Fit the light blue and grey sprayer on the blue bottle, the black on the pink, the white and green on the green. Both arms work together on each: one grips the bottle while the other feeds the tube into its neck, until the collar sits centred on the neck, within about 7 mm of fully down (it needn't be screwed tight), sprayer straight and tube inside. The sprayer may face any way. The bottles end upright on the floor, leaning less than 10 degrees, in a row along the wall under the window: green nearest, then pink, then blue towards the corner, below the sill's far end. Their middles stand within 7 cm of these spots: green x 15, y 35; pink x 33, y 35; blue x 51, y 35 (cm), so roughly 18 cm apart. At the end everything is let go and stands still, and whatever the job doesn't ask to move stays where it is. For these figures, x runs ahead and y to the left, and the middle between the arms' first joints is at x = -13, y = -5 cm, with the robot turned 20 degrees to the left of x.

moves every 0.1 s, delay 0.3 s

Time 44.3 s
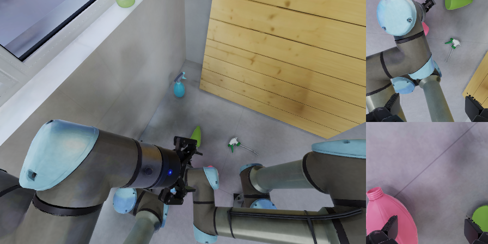C564 R506718274529592526458488590087 L504607261555583504526478594087

R508499489500495495500
R502500498
hold
hold
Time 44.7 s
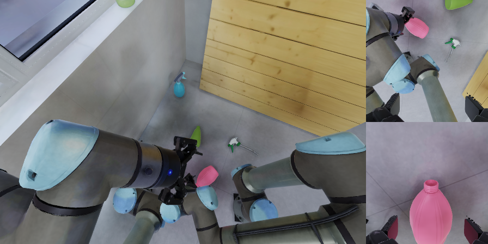C564 R513718258540586531439499579087 L504607261555583504526478594087

hold
R502504503
R504508507
R507512510500499500500
R507512511
R505509508
R505509506
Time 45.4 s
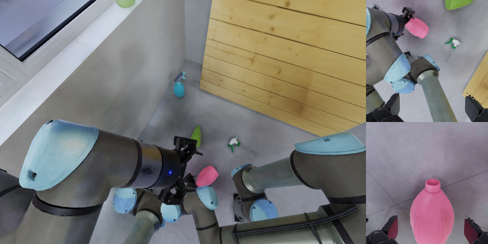C564 R514720259540586531439500579087 L504607261555583504526478594087

R506511505
R508515506
R507515506
R506513504
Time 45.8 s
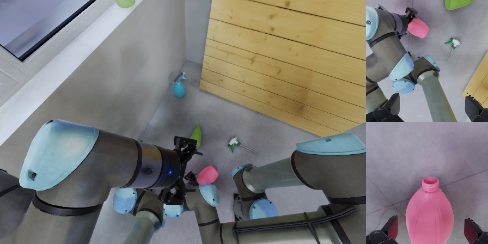C564 R516723262540586532438500579087 L504607261555583504526478594087

R506512505
R506513505
R507514506
R507514505
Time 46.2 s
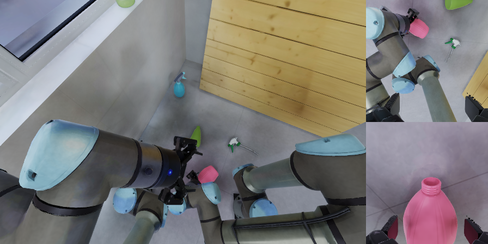C564 R518728263540586532438500579087 L504607261555583504526478594087

R506512505
R505510504
R504508504
R503506502
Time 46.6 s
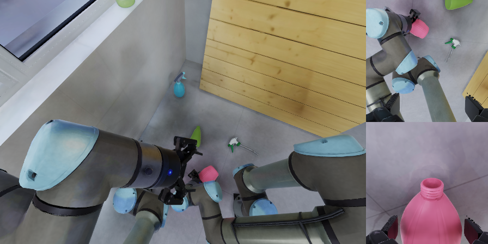C564 R520733265540586532438500579087 L504607261555583504526478594087

R502503502
hold
hold
R501501500500499500460
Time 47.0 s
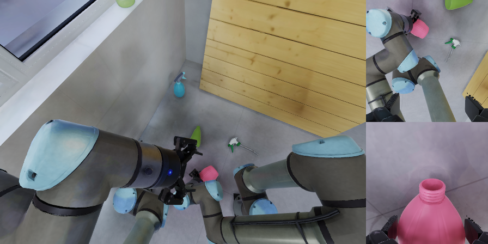C564 R521735266540586532438500579087 L504607261555583504526478594087

R501501500500499500460
R501500500500499500460
R500500500499500500460
R500500500500500500460
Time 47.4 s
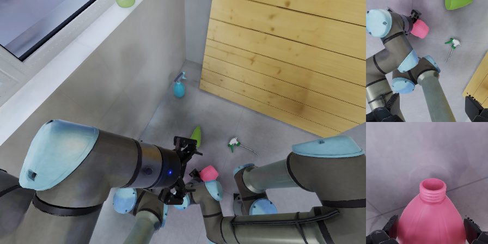C564 R522736266540586532438500578081 L504607261555583504526478594087

R500500500500500500460
hold
hold
hold
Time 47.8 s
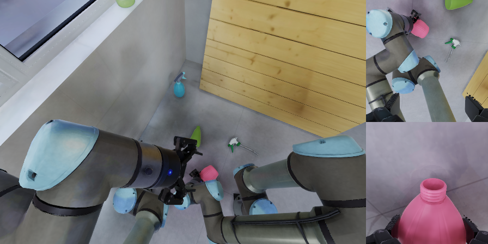C564 R522736266540586532437500578081 L504607261555583504526478594087

hold
R501495500
R501489500
R500483500
R499483500
R499483500
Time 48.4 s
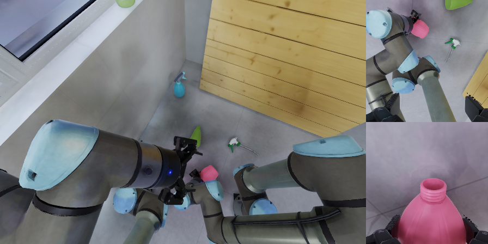C564 R522735266540586532437500578081 L504607261555583504526478594087

R500484500
R500489500
R500495500
hold
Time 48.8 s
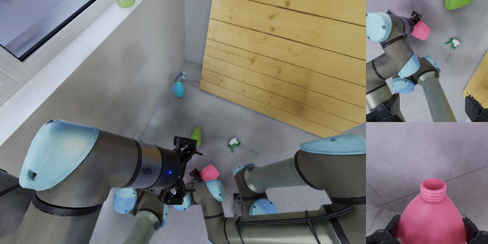C564 R522729266540586532437500578081 L504607261555583504526478594087

hold
R498500502500501501490
R495501508503505505490
R491502517506510510490
R488503528510515516490
R486501537513520520490
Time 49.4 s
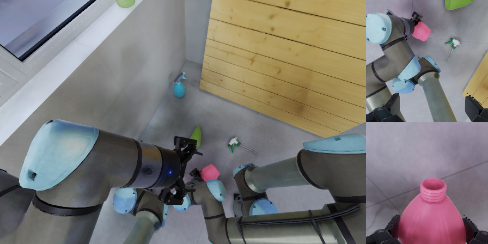C564 R522727267539586532438499578081 L504607261555583504526478594087

R485498546516525525490
R486494554517529528490
R491489562519533532490
R497482567520536534490
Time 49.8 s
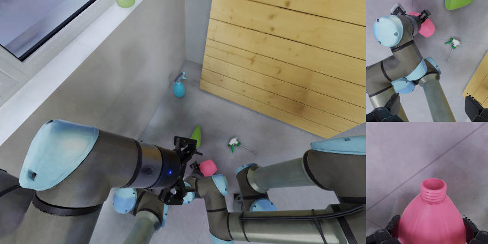C564 R517727277528589537457477587081 L504607261555583504526478594087

R505475570522539536490
R515469571522540537490
R525464570522540538490
R536460566522540539490
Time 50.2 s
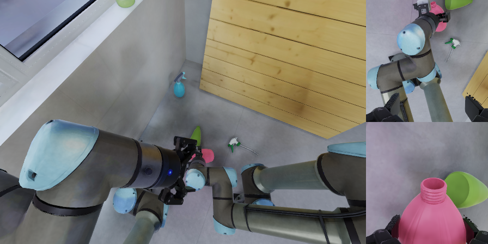C564 R514722300511586550510449585081 L504607261555583504526478594087

R544457560522539538490
R552456552522537537490
R555457544521534534490
R556461534520530531490
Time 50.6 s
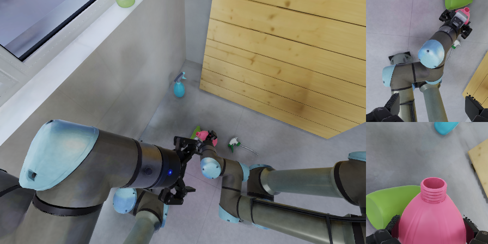C564 R524709324503571570571449548081 L504607261555583504526478594087

R553466526517526527490
R547472517514521522490
R536479511511516516490
R522488505507510510490
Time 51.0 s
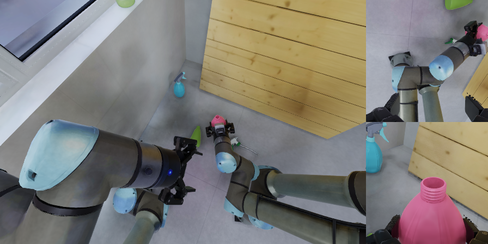C564 R543694340509553585598480502081 L504607261555583504526478594087

R510495502503504504490
R503499501
hold
hold
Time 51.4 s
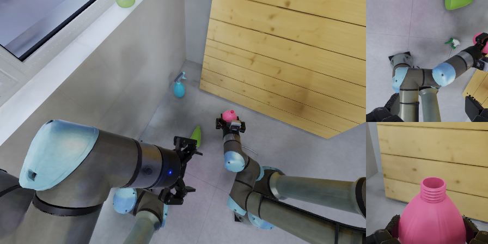C564 R555687344516544588598500482081 L504607261555583504526478594087

hold
hold
L500501503500499500500
L499505509499496501500
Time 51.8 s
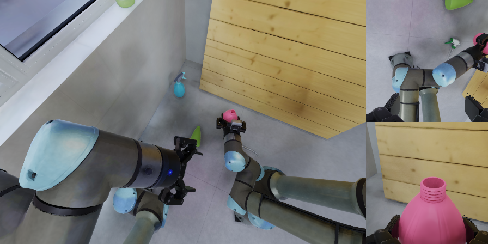C564 R555687344516544588598500482081 L504607261555583504526478594087

L498512519497491502500
L495519530495486503500
L493526539493482503500
L489532546492479503500
L486538552490475503500
L481544557489471504500
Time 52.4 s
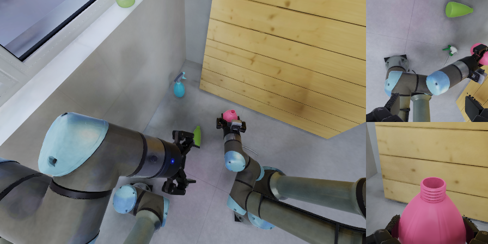C564 R555687344516544588598500482081 L504612268552585507515483597087

L476549560488468504500
L470555560488465505500
L464559559488463504500
L459563557488461504500
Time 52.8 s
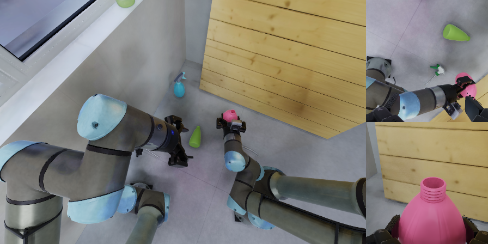C564 R555687344516544588598500482081 L498626287546588512483495599087

L453565553488459504500
L449568547489458504500
L445569540489457503500
L443570533490456503500
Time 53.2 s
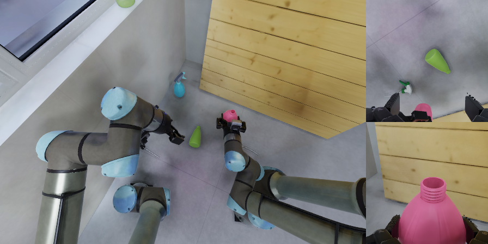C564 R555687344516544588598500482081 L485647308534593517441507580087

L442570526490456503500
L442569518491456503500
L443567510492457503500
L445563503493458503500
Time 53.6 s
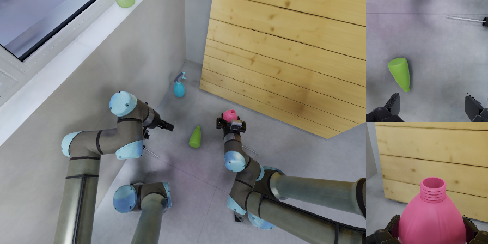C564 R555687344516544588598500482081 L466672322520596518408512536087

L449560496494460503500
L452555491494462502500
L457551487495464503500
L462546484496467503500
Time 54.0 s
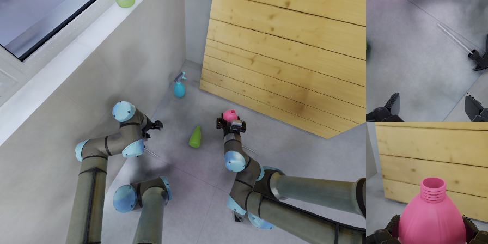C564 R555687344516544588598500482081 L446696326507599516402510482087

L468541483497470503500
L473534482497473502500
L478528484498477502500
L483522486499482502500
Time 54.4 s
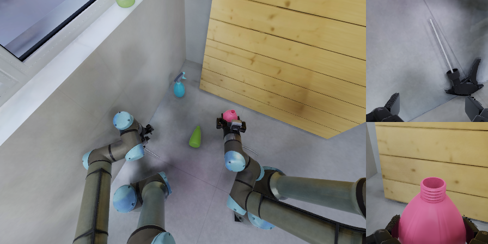C564 R555687344516544588598500482081 L431714321497599511419504441087

L487517489499487502500
L492510493499492501500
L496504497499496501500
hold
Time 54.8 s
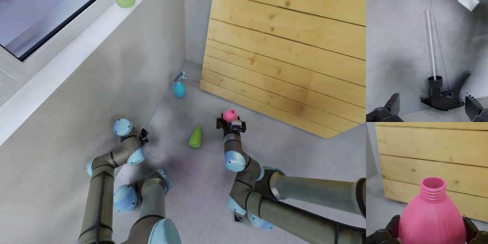C564 R555687344516544588598500482081 L423724316493599507438501422087

hold
hold
hold
L501506500501499500460
